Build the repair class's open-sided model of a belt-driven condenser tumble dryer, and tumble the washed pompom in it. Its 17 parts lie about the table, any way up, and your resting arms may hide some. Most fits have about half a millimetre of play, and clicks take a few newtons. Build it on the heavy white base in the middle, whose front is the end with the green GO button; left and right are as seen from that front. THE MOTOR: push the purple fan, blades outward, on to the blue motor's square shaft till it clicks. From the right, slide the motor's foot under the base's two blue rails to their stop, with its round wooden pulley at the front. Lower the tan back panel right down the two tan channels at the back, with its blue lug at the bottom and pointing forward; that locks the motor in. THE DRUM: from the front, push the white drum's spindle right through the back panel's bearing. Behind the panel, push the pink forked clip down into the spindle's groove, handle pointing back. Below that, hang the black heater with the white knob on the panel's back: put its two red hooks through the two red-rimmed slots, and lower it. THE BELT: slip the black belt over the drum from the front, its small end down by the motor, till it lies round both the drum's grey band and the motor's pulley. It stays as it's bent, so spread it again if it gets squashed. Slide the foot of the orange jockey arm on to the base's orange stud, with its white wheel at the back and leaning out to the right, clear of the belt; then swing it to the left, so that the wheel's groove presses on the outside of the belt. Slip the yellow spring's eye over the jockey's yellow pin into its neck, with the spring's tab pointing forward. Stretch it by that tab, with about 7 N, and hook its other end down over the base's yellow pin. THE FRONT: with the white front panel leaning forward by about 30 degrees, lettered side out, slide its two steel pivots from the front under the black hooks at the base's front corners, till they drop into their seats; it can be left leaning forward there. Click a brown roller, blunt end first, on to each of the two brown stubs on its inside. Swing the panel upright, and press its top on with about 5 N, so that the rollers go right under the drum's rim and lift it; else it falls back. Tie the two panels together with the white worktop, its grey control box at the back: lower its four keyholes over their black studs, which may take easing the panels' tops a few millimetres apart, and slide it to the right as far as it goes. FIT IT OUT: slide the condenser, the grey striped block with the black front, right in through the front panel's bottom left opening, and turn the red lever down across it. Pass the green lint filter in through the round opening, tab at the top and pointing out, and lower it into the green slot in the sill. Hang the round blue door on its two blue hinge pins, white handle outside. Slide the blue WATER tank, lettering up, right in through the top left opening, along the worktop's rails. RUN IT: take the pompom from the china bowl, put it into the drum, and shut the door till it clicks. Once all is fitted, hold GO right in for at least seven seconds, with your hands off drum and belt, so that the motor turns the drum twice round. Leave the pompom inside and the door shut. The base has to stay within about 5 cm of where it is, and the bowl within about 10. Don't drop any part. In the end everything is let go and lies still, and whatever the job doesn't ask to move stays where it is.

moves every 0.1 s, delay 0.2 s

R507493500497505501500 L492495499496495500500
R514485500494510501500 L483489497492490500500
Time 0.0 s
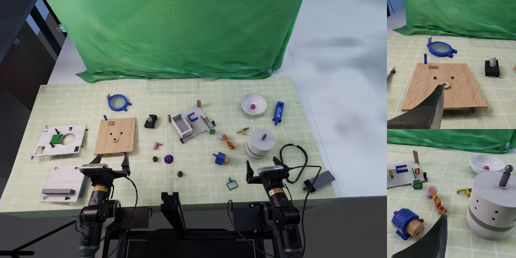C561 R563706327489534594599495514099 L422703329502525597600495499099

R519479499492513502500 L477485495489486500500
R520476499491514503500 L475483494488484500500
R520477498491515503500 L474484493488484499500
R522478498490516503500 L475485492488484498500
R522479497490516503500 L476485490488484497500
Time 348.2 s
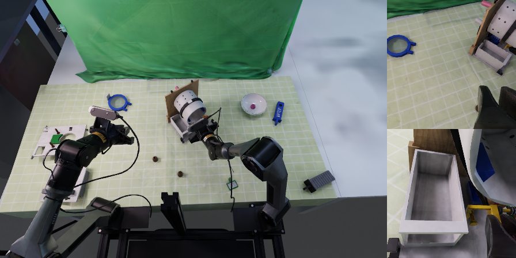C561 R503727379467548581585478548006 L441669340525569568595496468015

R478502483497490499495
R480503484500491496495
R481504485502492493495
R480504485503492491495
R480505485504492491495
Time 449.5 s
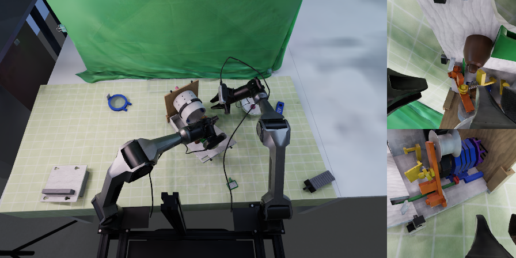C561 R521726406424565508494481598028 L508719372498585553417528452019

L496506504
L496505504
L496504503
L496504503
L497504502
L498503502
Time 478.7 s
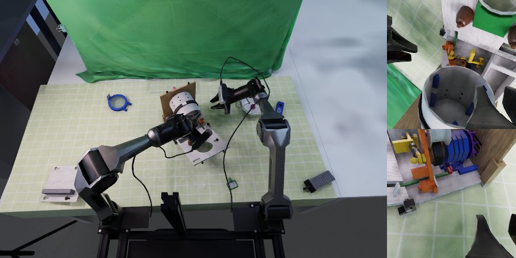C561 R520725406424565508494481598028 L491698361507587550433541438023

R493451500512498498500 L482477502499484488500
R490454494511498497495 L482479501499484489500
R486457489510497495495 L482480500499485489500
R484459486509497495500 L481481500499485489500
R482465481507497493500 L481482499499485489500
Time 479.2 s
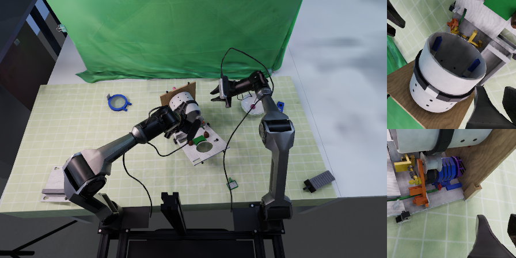C561 R518707405425565515490467594024 L484690361510586550455548425023

R482470477505497492500 L481484498499485489500
R482473474505497492500 L481485498499485489500
R481478470504497491495 L481485498499485489500
R481482466503496490495 L481484497499485488500
R482485466503497489500 L482485497499485488500
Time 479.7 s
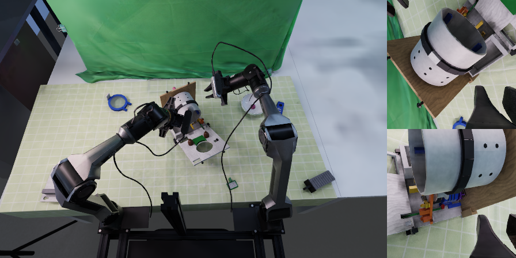C561 R511693395431570516480460590022 L477684361512585551477552418023

R484490464502497488500 L482485496498485488500
R486493462502497488500 L482486496498485489500
R487495461502497488500 L482486495499485489500
R490499460503497487495 L483486495499485489500
R492501460503497486495 L483486495499485488500
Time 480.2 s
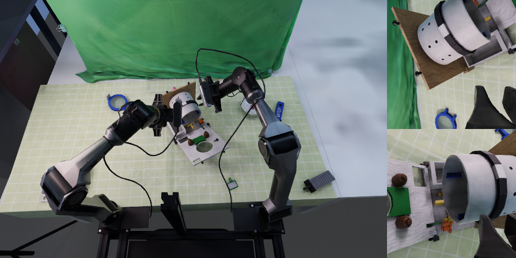C561 R503688379442580512467463587020 L470679359514584552500552415023

R494503460504497486500 L483487495499485488500
R498505461504497485500 L483487494499485488500
R501507460505497485500 L483487493499485488500
R502507463505498485500 L483488493499486488500
R505508464507497485495 L483488493499485487500
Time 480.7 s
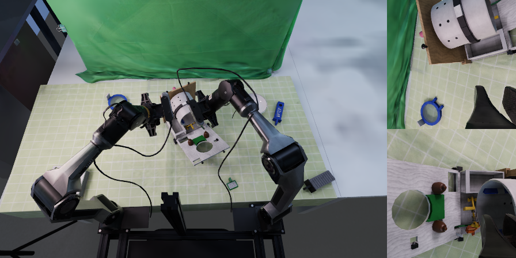C561 R501689360458590511453468582015 L464675357517583553524549416023

R508509464508497484495 L482487492499484486500
R509508471508497487500 L485489493499486488500
R512509472510497486500 L484488491499485487500
R513509473511496486500 L484489490499484486500
R511507480510497489500 L487490492500487488500
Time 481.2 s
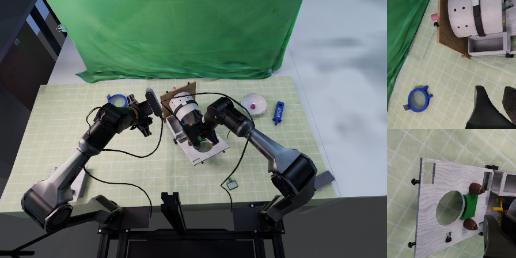C561 R503693344477596516442473577011 L458671354519581555546542422023

R511506484511496490500 L488491492500487489500
R510505486511496491500 L488491492500488489500
R511505488510496492500 L488491493500488489500
R508503491509496494500 L491492494500491491500
R506502494508496495500 L492494495500492492500
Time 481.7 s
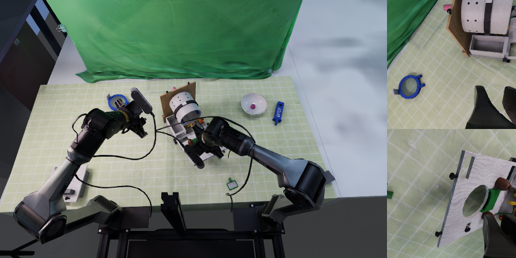C561 R509696335492596527432475569011 L453668351521579558564534431023

R505502496508497496500 L493495495500492493500
R505502496508497497500 L493495495500492493500
R504502497508497497500 L493494495500492493500
R504501497508497497500 L493494495501493493500
R504501497507497497500 L493494495501493493500
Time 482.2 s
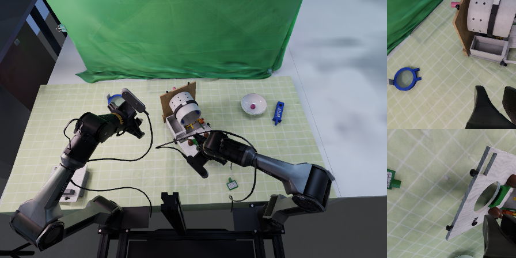C561 R512698332498594534427475564011 L450667349522577559572528437023

R502500498506497498500 L495495496501494494500
R501500500504498499500 L497495499501496496500
R500499502503499500500 L498496500501497497500
R500499502 L498496500501498498500
R499499502 L498496500
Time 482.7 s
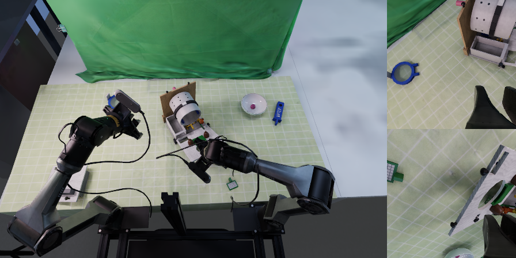C561 R513698330500592539424475560011 L449666347522577560577524441023

R499499502 L499496500
R499499502 L499497500
L499497501
L500498501
hold
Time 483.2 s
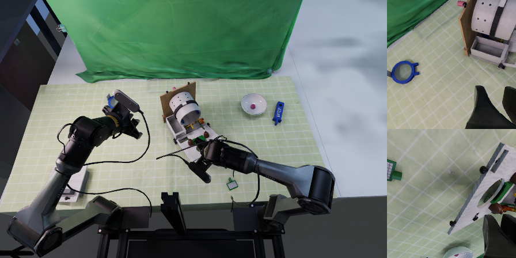C561 R513698331500592540424473560011 L448666347522576561578523442023

hold
hold
R505503495506496497495 L495497496500494494500
R510505490512492493500 L490496491500489488500
R511507489516489491494 L487497487500485484500
R511506492518488491500 L487500485500483483500
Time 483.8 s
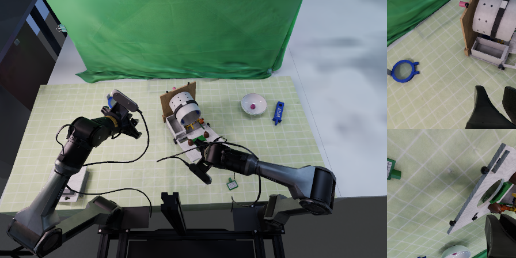C561 R515699329500589545421473554002 L447665346523575562582519446023

R508505494518488492500 L488509485499483483500
R506505495518487493500 L488517486499484483500
R503506495517486493500 L493515492499490489500
R502507495517485493500 L497508497500495494500
R500509496516485493500
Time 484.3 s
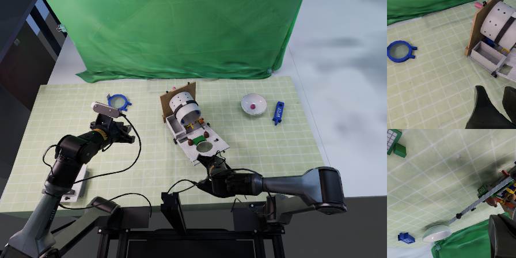C561 R518702325499575566409473530000 L442668339525569568594499466023

R499510496516484493500
R498513497515484491500 L500502500
R498517498514484489500 L500502500
R499525504512487486500
R501532509511489483500
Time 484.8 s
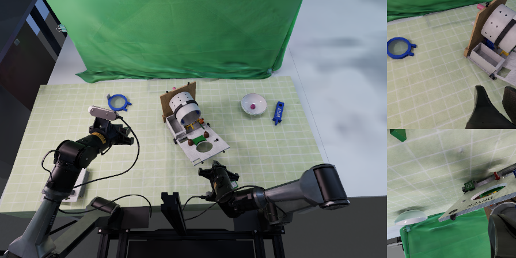C561 R518707323488560579402479502000 L441668339525568569595497468023

R499529520508493487500
R496523530505496492500
R495507533502499496500
R494495531501500497500
R492481527
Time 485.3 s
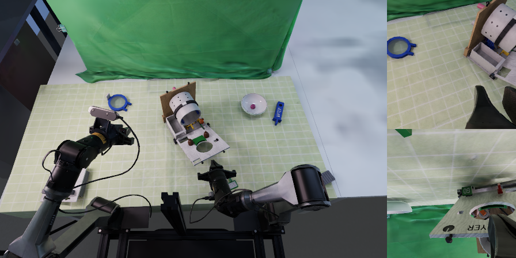C561 R517717331488555583401493490000 L441668339525568569595497468023

R490471524
R489465524
R490464524
R490466526
R489468528
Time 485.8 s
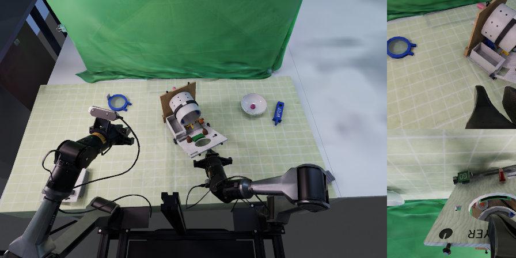C561 R513708340488555583401494489000 L441668339525568569595497468023

R488470530501500500500
R487472531
R491483522
R491489521
R491492521
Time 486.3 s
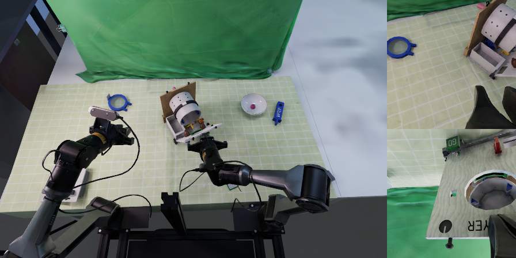C561 R507695351486554583401492488000 L441668339525568569595497468023

R490491522
R494494516
R495497514
R495498514
R495498514
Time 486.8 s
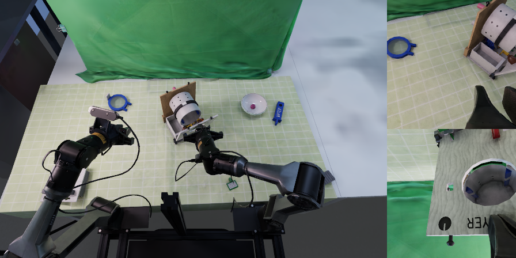C561 R504692357486554583401493488000 L441668339525568569595497468023

R495499513
R496499511
R496499511
R496499511
R497499511
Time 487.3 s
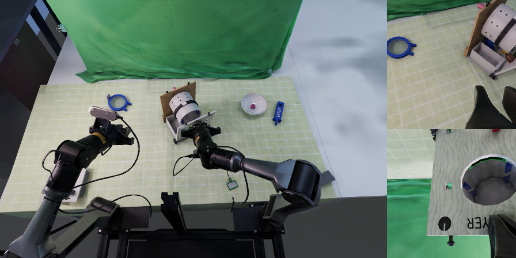C561 R502691361487554583401493488000 L441668339525568569595497468023

R498500508
R499501506
R500502504
R500502504
R501502504
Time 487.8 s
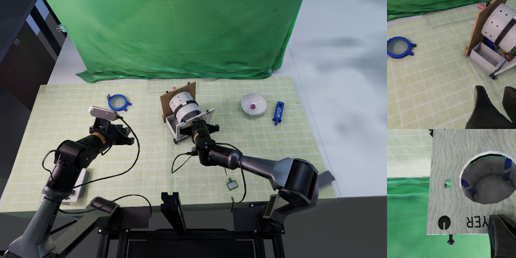C561 R501690362487554583401493488000 L441668339525568569595497468023

R501502503
R501501502
hold
hold
hold
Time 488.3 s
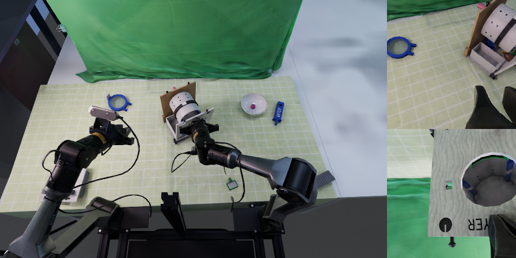C561 R501691363487555583401494489000 L441668339525568569595497468023

hold
R500500503
R499500506501501500500
R498500507
R497500508
R497499509501500499500
R496498509
R495499509
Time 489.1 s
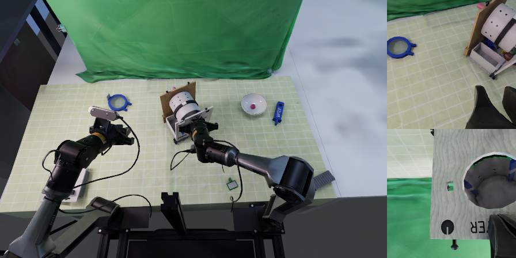C561 R501692366489555583401495491000 L441668339525568569595497468023

R495500508
R496500506
R496500506
R495501507
R496501507
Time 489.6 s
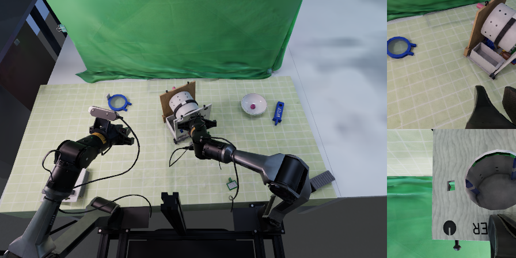C561 R500692368490554583400496491000 L441668339525568569595497468023

R497501505
R497501503
R498500501
R498499500
hold
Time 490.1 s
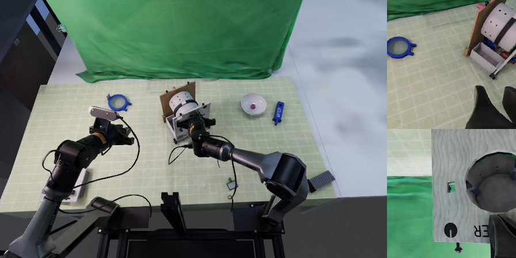C561 R499692370490554583400496491000 L441668339525568569595497468023

hold
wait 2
R502499497 L497499501500500503500
R503499493 L493499501499501506500
R507499486 L483506500498502514500
R512498479 L475513500497503520500
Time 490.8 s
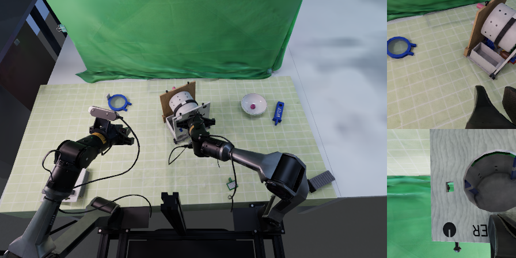C561 R499692370490554583401496490000 L441668339525568569595498468023

R519498479497506506500 L469520499495503525500
R526498484495511511500 L467526498493503526500
R530499489493515515500 L465530496491504526506
R530502491492517517500 L465531495490504526506
R531503493491518518500 L465530493490505525505
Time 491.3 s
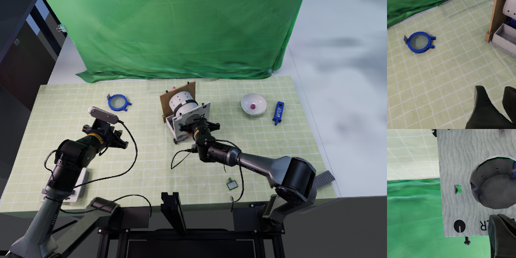C561 R504691364489556582401487496000 L430674339507575565590523464026

R531503493491518519500 L465530491489505525500
R529503493491518519500 L465529489488506524500
R527502493492518519500 L466528488487506524500
R525503493492518520500 L466526486487506523500
R524503493492517520500 L466525485486506523500
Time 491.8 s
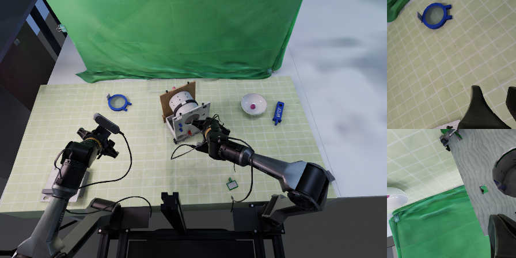C561 R515691363494562578409465520000 L417685336486582556576545453030

R522502492492517520500 L467524483485507522505
R520502492493517520500 L467524482485507522505
R518502491493517521500 L468523480484507521500
R518502491494517521500 L468521479483507521500
R517501491494517521500 L469519478483508520500
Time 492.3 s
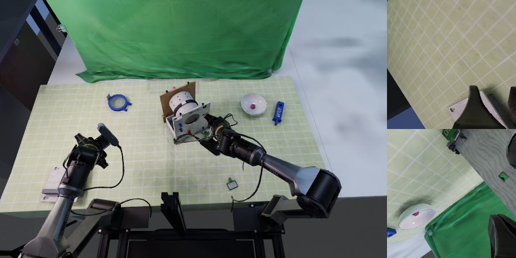C561 R523691361496567574427447544000 L405695330467583544556555438035

R516500491494517521500 L470519478482508519500
R515500491494516521500 L471518477481508518500
R515500491494516521500 L472517476481508518500
R514500491495516521500 L473516476481508517500
R513500491495517522500 L474516475480508517500
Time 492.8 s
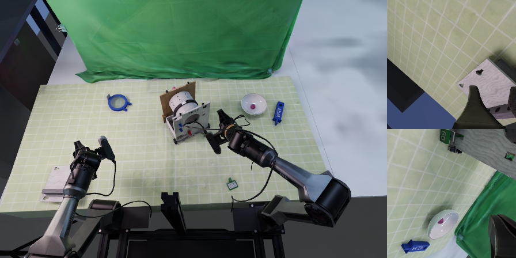C561 R530690359494571571455435561000 L394703322450581531535551421035

R512499491495517522500 L475515475480509516500
R511499491495517522500 L476515474479509516500
R510498491495516522500 L477515474479509515500
R510498491496516522500 L478514475479509514500
R509498491496516522500 L480514475478510513500
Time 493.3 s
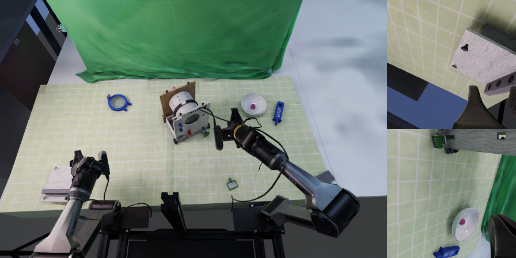C561 R535689357491572568488431571000 L385710313437576517515534407035

R509498491496517522500 L481514476478510512500
R505499493497512516500 L487509484484507509500
R502500494498506510500 L492504491490504505500
R500501496499503505500 L496501496495502503500
R499501496500501504500 L497500497496501502500
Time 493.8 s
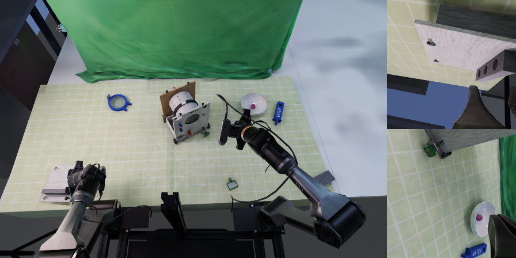C561 R539687355488572568515434573000 L380715306429570509502515401035

R499501497500501503500 L497500497496501502500
R499501497 L498500498496501502500
R499500498 L498500498497500501500
R499500498 L499500497
L499500497
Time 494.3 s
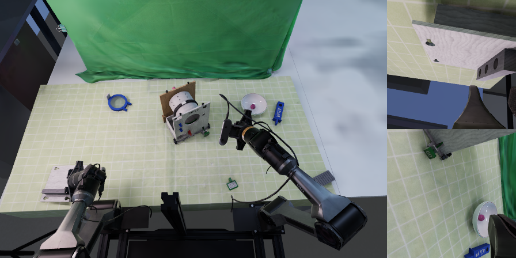C561 R539687355487572568518434573000 L379715306428569509501513401035

L499500498
hold
hold
hold
hold
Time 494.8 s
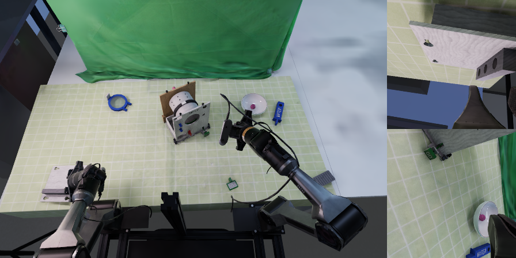C561 R539687355487572568519434573000 L379715305428569508501512401035

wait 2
R501500499499502502500 L497494497498502502500
R501500499499502502500 L497494497498502502500
L498495498
L499496500
L500497501
L500497501
L500498502
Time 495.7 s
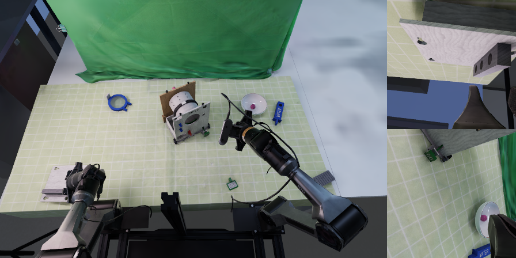C561 R539687354486572568521435573000 L378714304427568506500509400035

L500498502
L500498502
L500499502
hold
hold
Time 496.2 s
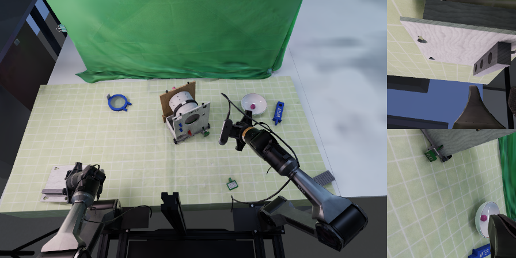C561 R539687354486572568521435573000 L378714304427568507500510400035

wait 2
R501499500500502502500 L499496499499502501500
R501499500500502503500 L499496499
L499497499
L499499498
L499499498
L499499498
